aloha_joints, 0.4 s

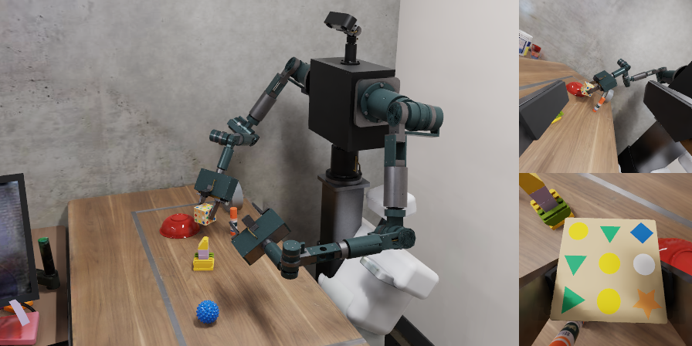R joints -57 77 42 -94 23 75 19, 514 -77 102, 46 28 -84, 52 -85 0, 56. L joints -100 -70 94 -81 -119 83 56, 480 272 236, 10 -99 14, -82 -1 57, 80. Camera 944 1675 914, -32 -88 -34, -94 34 0
[-1.741, -1.214, 1.643, -1.408, -2.073, 1.456, 0.981, 1.00, -0.997, 1.351, 0.737, -1.642, 0.397, 1.315, 0.325, 0.70]

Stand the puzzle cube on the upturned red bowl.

[-1.741, -1.214, 1.643, -1.408, -2.073, 1.456, 0.981, 0.99, -0.987, 1.222, 0.852, -1.628, 0.454, 1.298, 0.332, 0.19]
